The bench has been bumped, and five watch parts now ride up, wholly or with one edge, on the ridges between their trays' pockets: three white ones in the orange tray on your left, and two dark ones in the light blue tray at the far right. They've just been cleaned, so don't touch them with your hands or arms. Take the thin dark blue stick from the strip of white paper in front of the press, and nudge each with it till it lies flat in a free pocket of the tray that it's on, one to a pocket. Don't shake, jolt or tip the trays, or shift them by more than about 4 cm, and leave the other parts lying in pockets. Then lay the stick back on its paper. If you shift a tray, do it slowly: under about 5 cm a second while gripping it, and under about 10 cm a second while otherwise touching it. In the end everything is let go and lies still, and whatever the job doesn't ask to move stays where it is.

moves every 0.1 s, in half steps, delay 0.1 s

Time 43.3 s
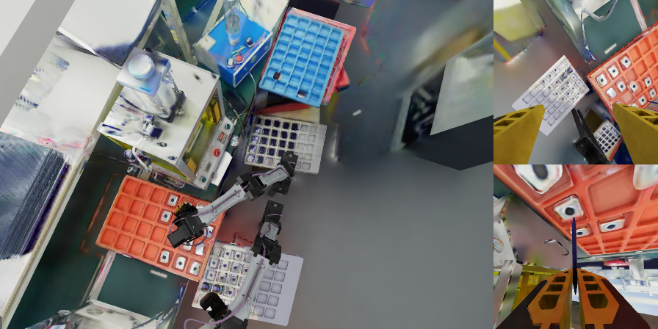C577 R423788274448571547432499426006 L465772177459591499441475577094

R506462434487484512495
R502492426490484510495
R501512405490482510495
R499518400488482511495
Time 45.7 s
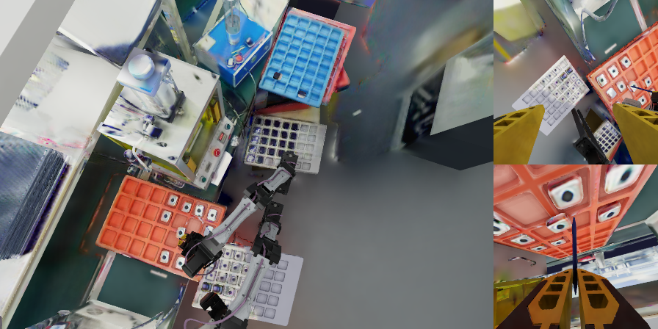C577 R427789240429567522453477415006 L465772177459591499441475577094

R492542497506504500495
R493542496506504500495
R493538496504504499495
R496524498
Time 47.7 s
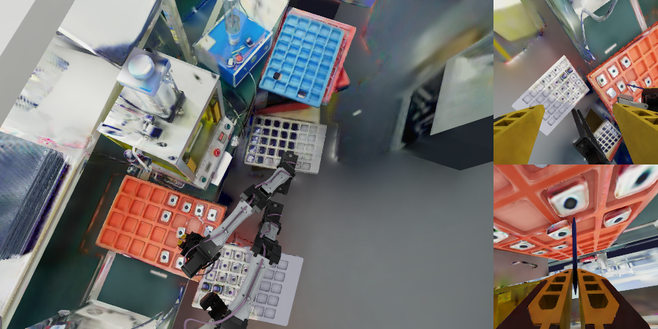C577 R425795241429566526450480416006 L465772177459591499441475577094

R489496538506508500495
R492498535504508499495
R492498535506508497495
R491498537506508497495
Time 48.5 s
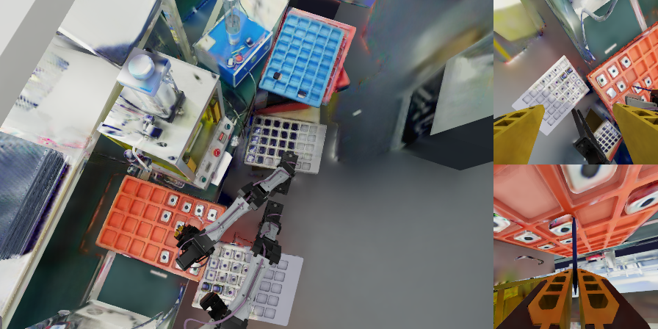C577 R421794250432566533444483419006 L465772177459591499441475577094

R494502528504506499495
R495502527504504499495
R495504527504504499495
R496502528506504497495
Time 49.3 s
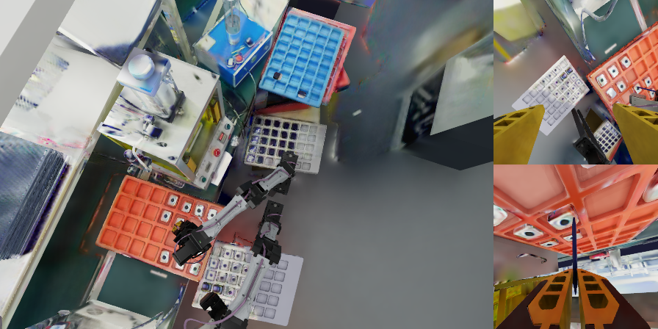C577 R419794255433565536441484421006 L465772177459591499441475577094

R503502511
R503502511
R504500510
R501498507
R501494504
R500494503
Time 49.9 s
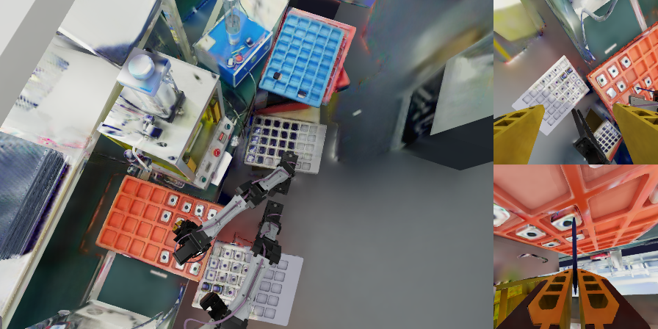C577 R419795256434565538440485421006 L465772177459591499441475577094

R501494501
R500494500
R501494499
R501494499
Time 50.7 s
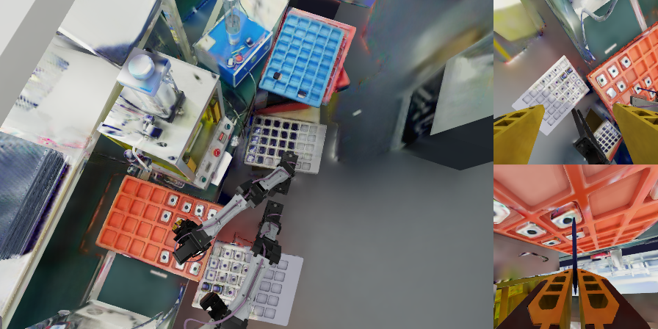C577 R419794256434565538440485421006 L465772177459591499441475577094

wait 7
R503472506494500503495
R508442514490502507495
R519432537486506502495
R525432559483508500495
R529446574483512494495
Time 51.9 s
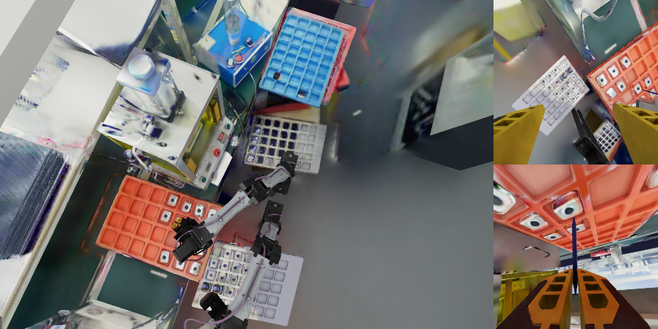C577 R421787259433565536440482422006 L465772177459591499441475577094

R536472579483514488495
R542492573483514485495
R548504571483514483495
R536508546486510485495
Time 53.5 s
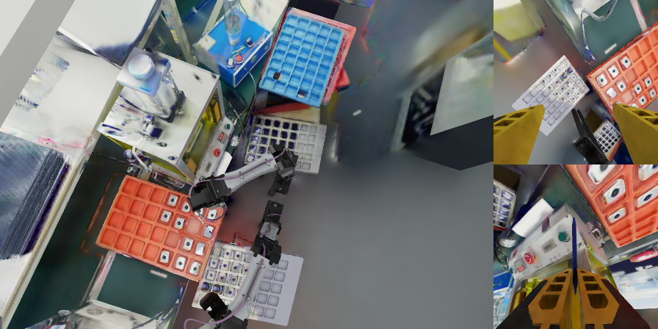C577 R449779299458584536418482446006 L465772177459591499441475577094

R554520537485518487495
R557524534485518487495
R571532546485522484495
R554524534488518487495
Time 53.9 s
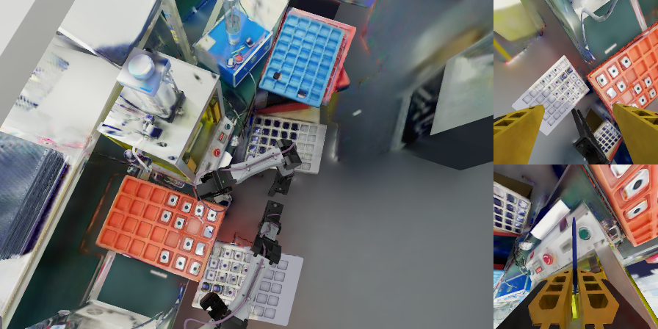C577 R458780307465587535412483455006 L465772177459591499441475577094

R556522533486520485495
R559526533486522485495
R571534543485526484495
R557528531486520485495
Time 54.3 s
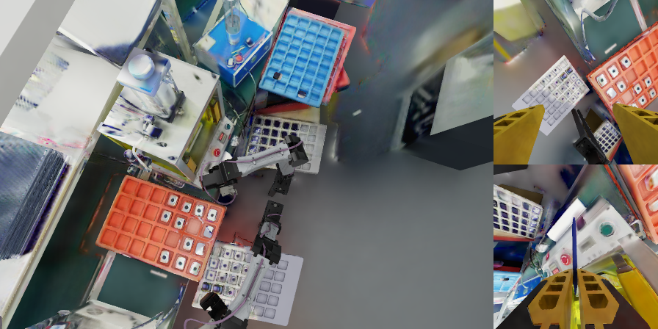C577 R467782314473590534408486465006 L465772177459591499441475577094

R560526529486522485495
R563528529486524485495
R574536537486530483495
R557528526488524487495
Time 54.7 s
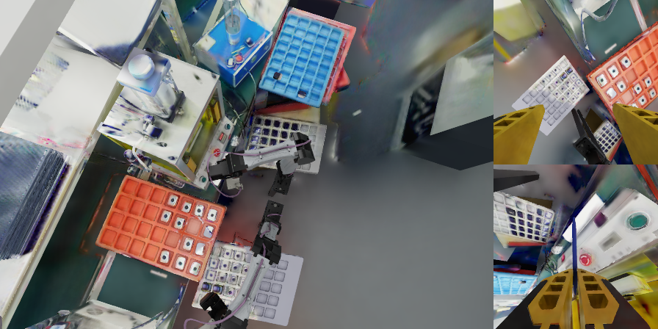C577 R478785322483593532403490478006 L465772177459591499441475577094

R557526526488526487495
R563530529488530484495
R570532533486534483495
R575532536488538481495
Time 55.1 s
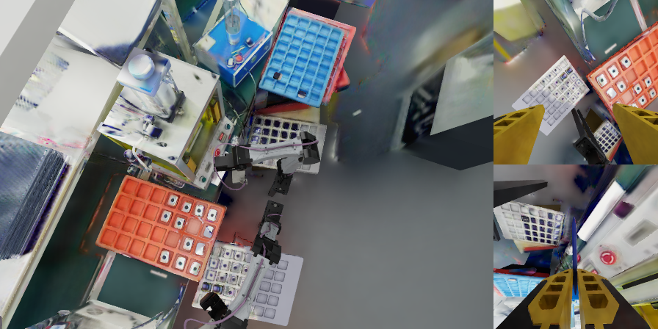C577 R485787328490594531401492490006 L465772177459591499441475577094

R574530537489540483495
R562526527491534484495
R560522534491538484495
R558520541492542483495
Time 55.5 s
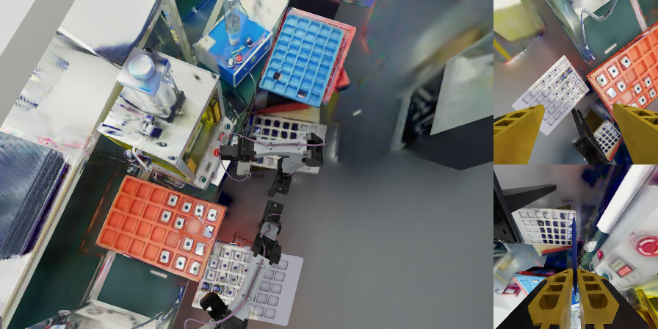C577 R495790335500595530400498509006 L465772177459591499441475577094

R561518555496550482495
R559514560498552480495
R552510566501550480495
R548508573503548477495
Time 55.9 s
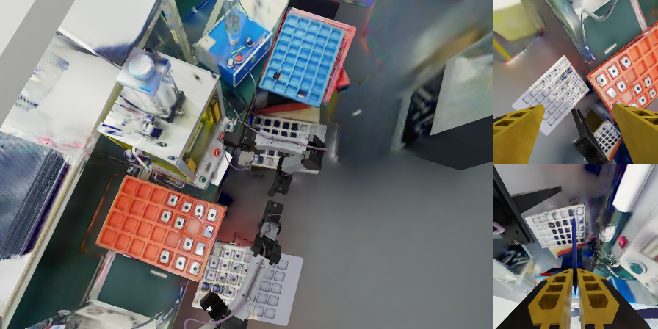C577 R504792345512595527406502535006 L465772177459591499441475577094

R532504555503534480495
R525496559506530483495
R526490566506532483495
R526492566506532483495
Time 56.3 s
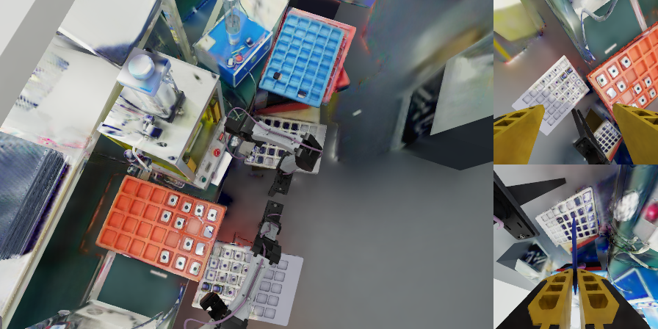C577 R509792355525593526416508553006 L465772177459591499441475577094

R531494570505530482495
R535494572506528480495
R537494577506530480495
R540494580506528480495
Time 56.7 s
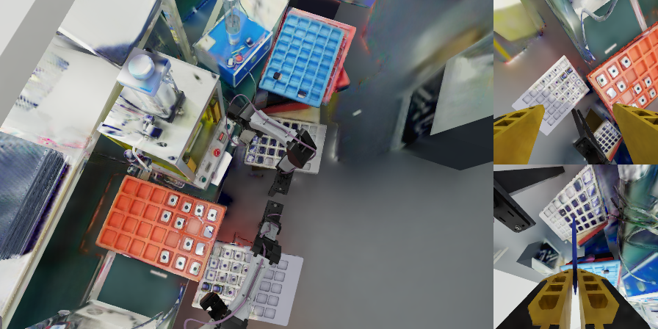C577 R514791367535590525427510568006 L465772177459591499441475577094

R543496578505526479495
R546498580505526479495
R532500560502518482495
R537502559500516483495
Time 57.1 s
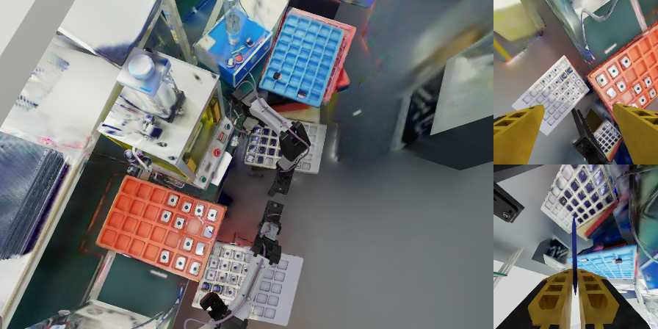C577 R521790379545586522440511579006 L465772177459591499441475577094

R542504562499516482495
R553504574501520480495
R542506559499516482495
R544508555499514482495
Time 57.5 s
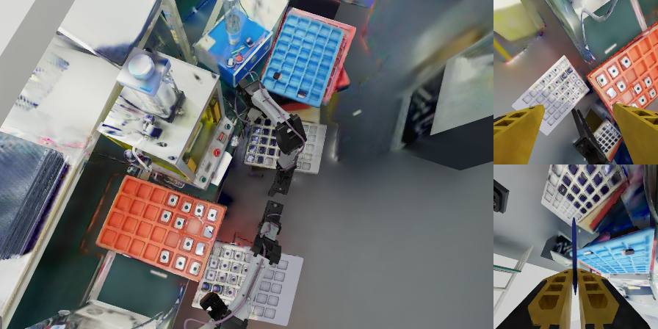C577 R528790388553583518451513586006 L465772177459591499441475577094

R549508558499514482495
R559510568501518480495
R549512555498514483495
R551516551498512483495
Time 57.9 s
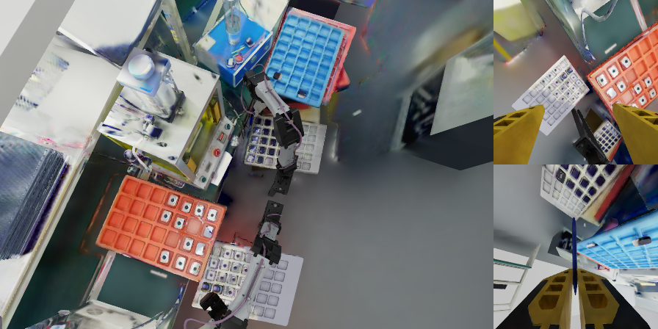C577 R536790397560579514461514591006 L465772177459591499441475577094

R557516551496514482495
R566518558496516482495
R557518548496514484495
R558522541495512483495
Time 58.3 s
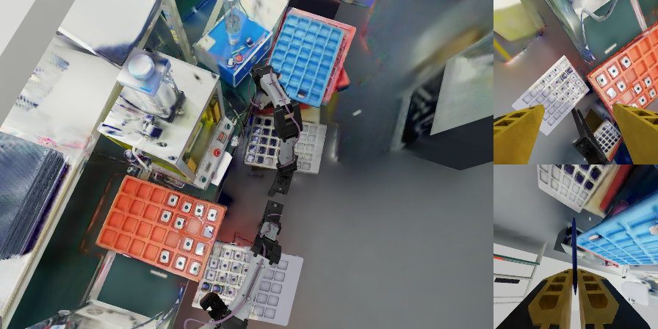C577 R545792404566575508470516594006 L465772177459591499441475577094

R560524540495512483495
R564528544495512483495
R561530538493512484495
R547532532493508487495
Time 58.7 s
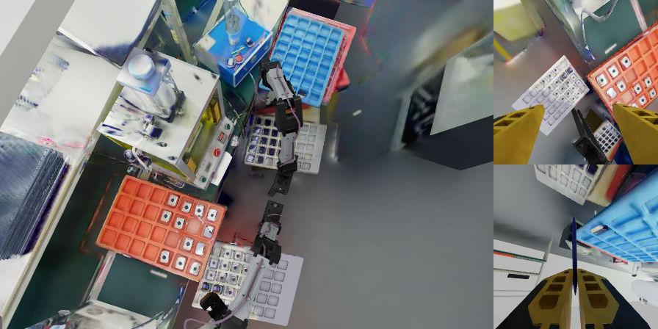C577 R554794409571571503479517596006 L465772177459591499441475577094

R532532528493506490495
R526534525495504491495
R523534522493504493495
R522532518493504493495
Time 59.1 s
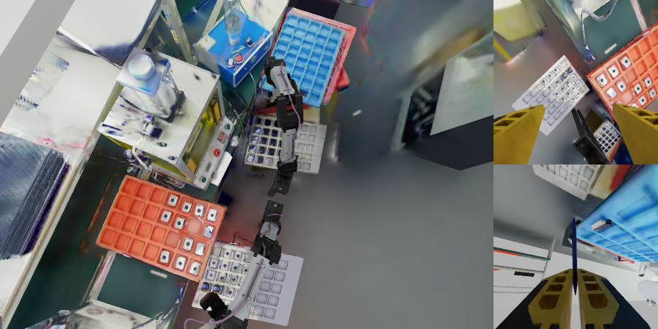C577 R559797412573569500484518597006 L465772177459591499441475577094

R518530516493502493495
R517528515494502494495
R517528515493502496495
R519530515493502496495
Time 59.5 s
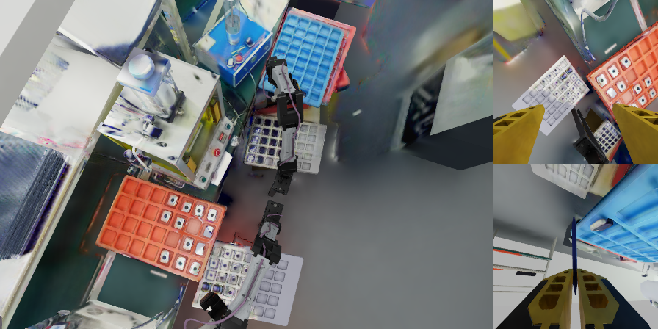C577 R561799414573568499486518597006 L465772177459591499441475577094

R515528513492502494495
R510524510492500494495
R507520507493500496495
R506518506493500496495
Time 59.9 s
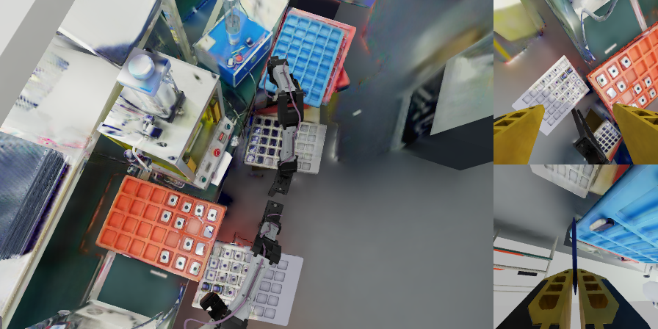C577 R563800414574568498487518597006 L465772177459591499441475577094

R506516506493500496495
R506516506493500496495
R506516503493500496495
R504510499494500497495
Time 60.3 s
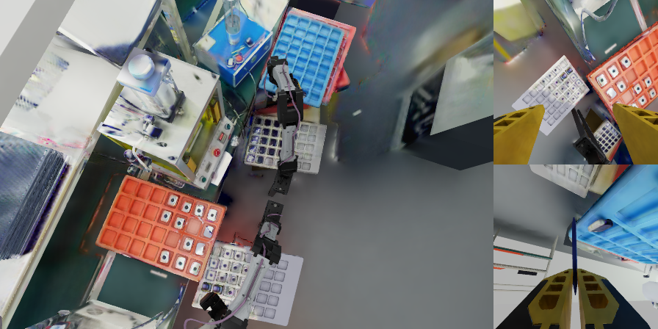C577 R563802415574567497487519597006 L465772177459591499441475577094

R504502499
hold
hold
hold
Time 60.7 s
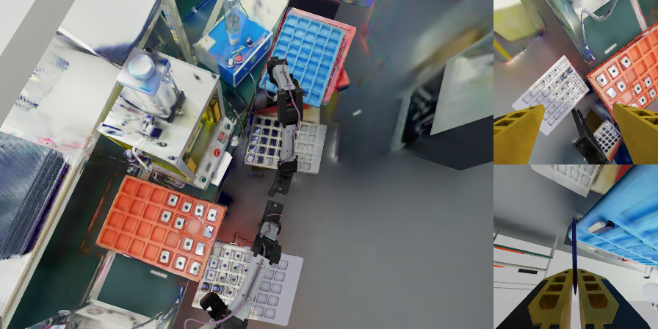C577 R564803416575566496487520597006 L465772177459591499441475577094

hold
hold
hold
hold
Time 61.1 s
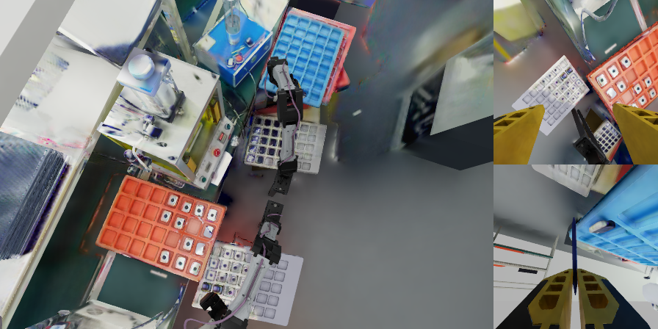C577 R564802415575566496487521597006 L465772177459591499441475577094

R501502504503500500495
R504502510507502502495
R508504517511502500495
R508504523516504502495
R509504527518504502495
R508504529518504502495
R509504530520504501495
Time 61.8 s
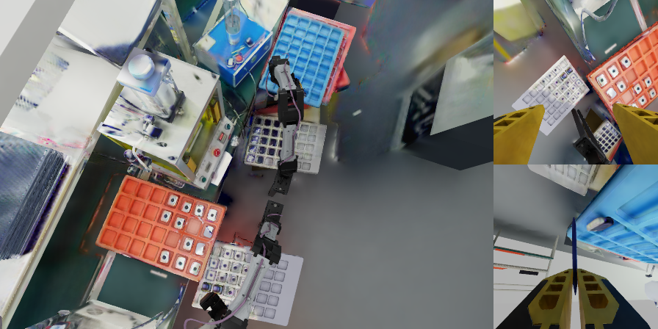C577 R565803417575566497489517598006 L465772177459591499441475577094

R512504530520504501495
R512504530520504501495
R512504527518504502495
R509504524517504503495
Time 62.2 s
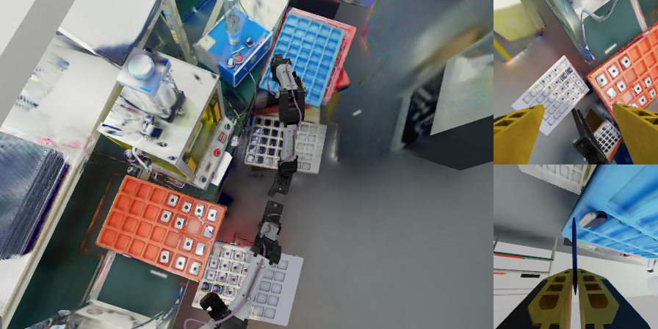C577 R567803419575567500491511599006 L465772177459591499441475577094

R509504524517504503495
R508504526517504503495
R506504524517504503495
R504504521514502503495
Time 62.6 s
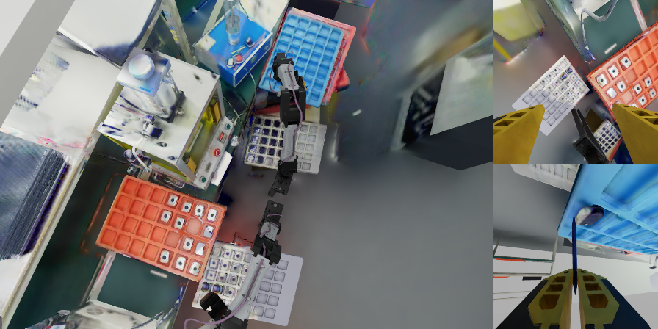C577 R569803421574567501493506600006 L465772177459591499441475577094

R500506517511502503495
R498504516510500502495
R497504514508500503495
R495504513508500503495
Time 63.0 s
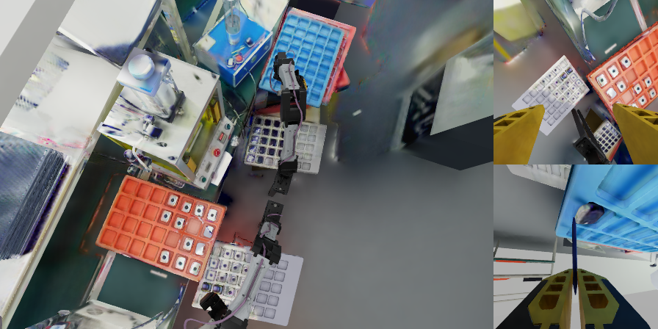C577 R570803422574567502493504600006 L465772177459591499441475577094

R495504510507500502495
R497504506
R497504503
R497504500
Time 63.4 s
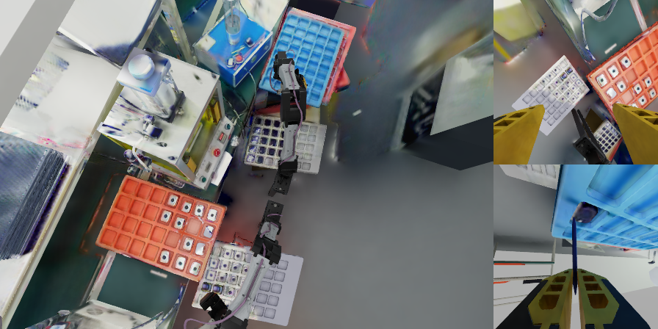C577 R570803424574567505493500600006 L465772177459591499441475577094

R497504497
R499504496
R499504496
R497504497
R499504496
R499504496
R499504496
hold
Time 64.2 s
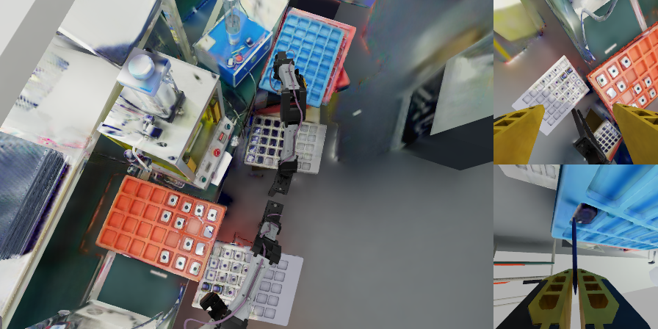C577 R569804424574567505493500600006 L465772177459591499441475577094

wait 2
R500472500507500502495
R499446501516500502495
R477422511520496498495
R454400519523492495495
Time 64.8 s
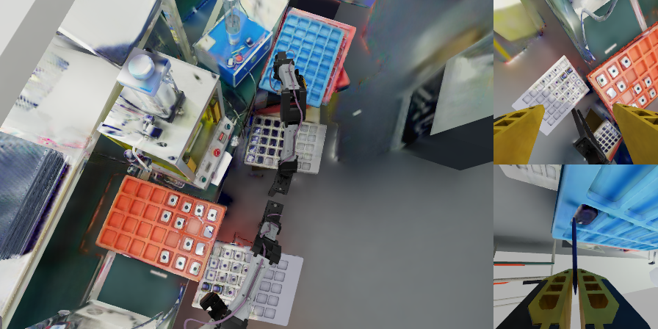C577 R569803424574568505493500600006 L465772177459591499441475577094

R433412531520488492495
R420432540516486491495
R428454535512488489495
R434478532506488489495
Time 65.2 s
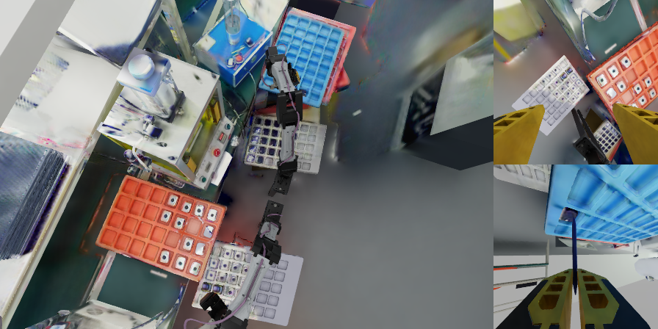C577 R558794429573567516486492599006 L465772177459591499441475577094

R434496532503486492495
R435496534504486493495
R430488539509484495495
R428484540511482497495
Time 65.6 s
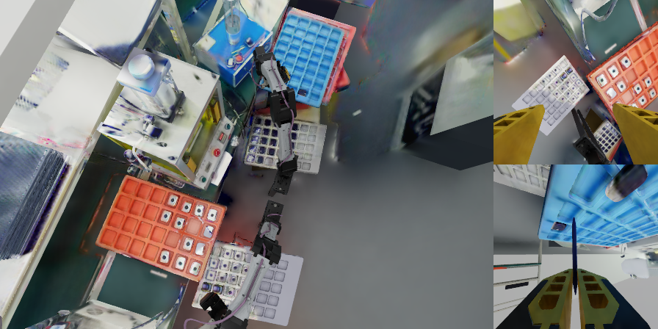C577 R546796434572566523477492597006 L465772177459591499441475577094

R431486538511482497495
R430492539511482500495
R432496542513482502495
R438500542511484503495
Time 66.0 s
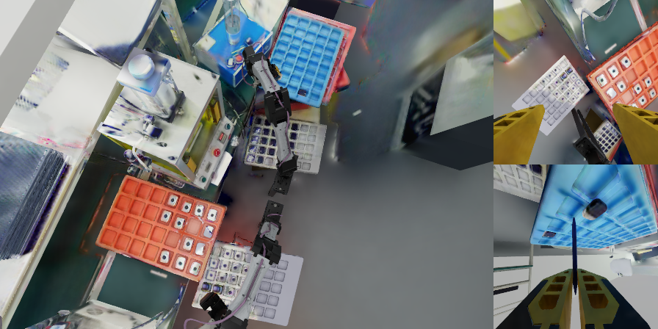C577 R535796438569565531468489594006 L465772177459591499441475577094

R447498537511486503495
R468504533508492503495
R485510528504496502495
R495514524
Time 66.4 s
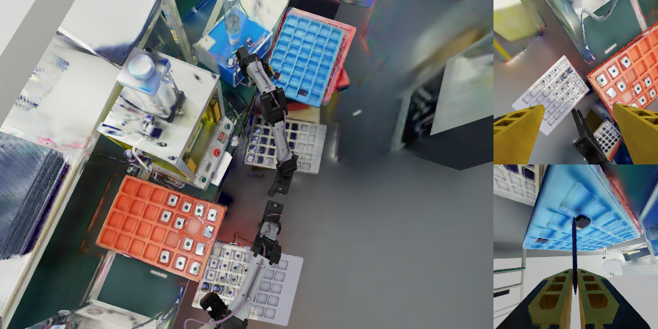C577 R528798441567565536463487592006 L465772177459591499441475577094

R498514521503498503495
R498510518
R501510518503500503495
R504514516
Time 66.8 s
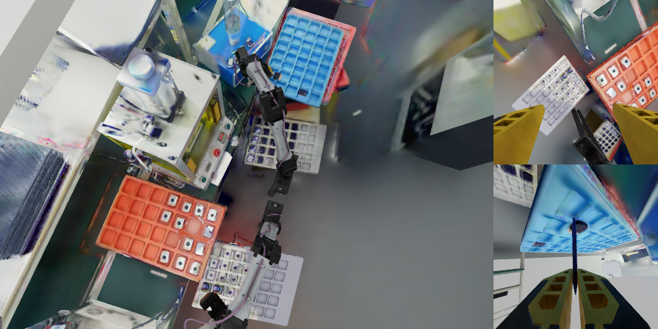C577 R527801443566566537462486592006 L465772177459591499441475577094

R507518516499502501495
R505510514
R504502516
R502494514
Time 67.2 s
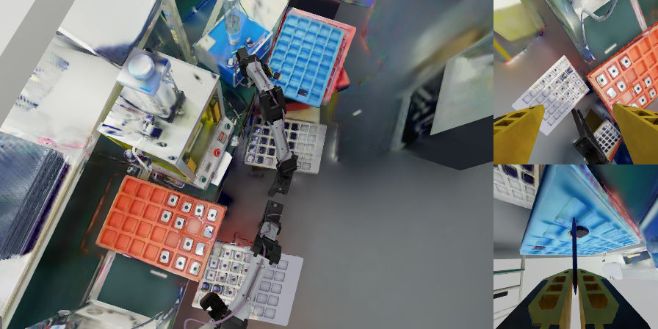C577 R528804443566567535463488592006 L465772177459591499441475577094

R502490514
R502492514
R502492514
R504492513
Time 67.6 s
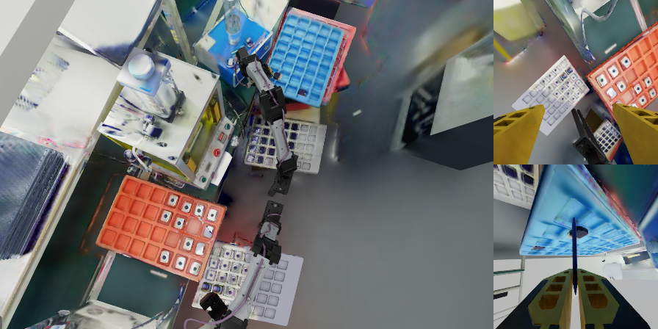C577 R527804444565567535463488592006 L465772177459591499441475577094

R504494507
R504496504
R503498503
hold
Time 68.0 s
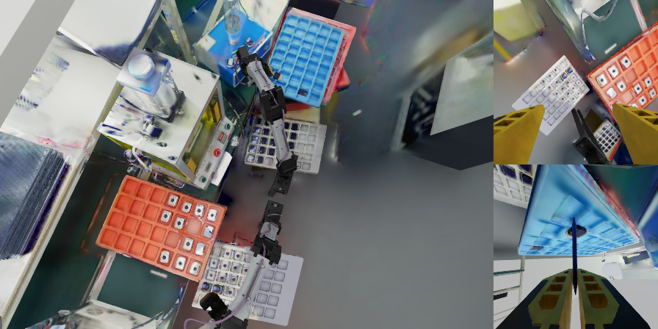C577 R528803445565567536463487592006 L465772177459591499441475577094

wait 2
R513498507504502502495
R522498512507506502495
R531498515506508503495
R535498514506508503495
R539498512506510503495
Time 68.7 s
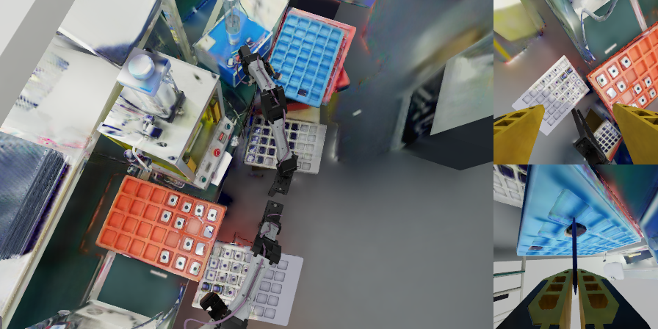C577 R531803446565567535465485593006 L465772177459591499441475577094

R532502508503508503495
R523504503503506503495
R517504503501504504495
R520506503501504504495
